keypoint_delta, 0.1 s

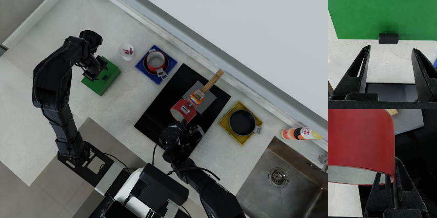R 90 752 70, 35 62 70, 54 47 -69, 5. L -284 777 291, 2 100 0, 59 -1 81, 48. Camera 900, 0 99 17, 100 0 0

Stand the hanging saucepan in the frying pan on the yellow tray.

R498501496503505495498499502 L500502499502501505497501497
